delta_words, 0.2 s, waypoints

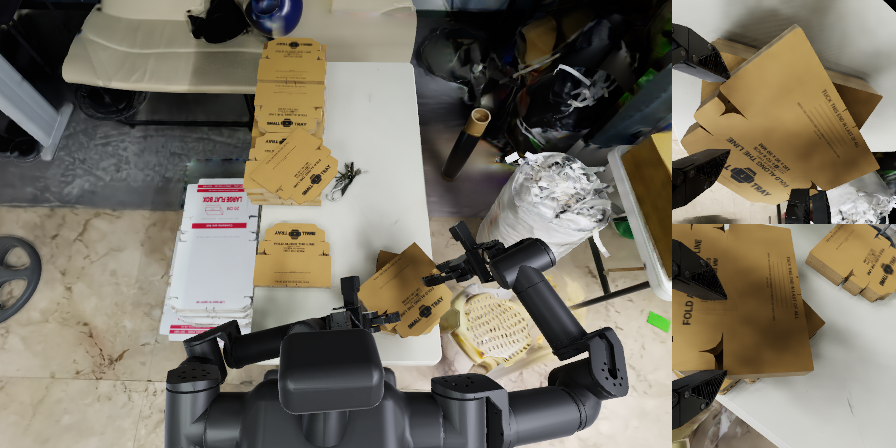R 302 1126 316, -51 86 6, 71 38 59, 76. L 154 1128 187, 55 79 25, 82 -57 0, 74. Camera 1241, 1 92 39, 100 -1 0

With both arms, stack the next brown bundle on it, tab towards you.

R left 22 up 1 near 13 tipnear 2 ccw 1 tipleft 3 close 6 L right 8 up 15 away 10 tipaway 1 tipright 1 close 5
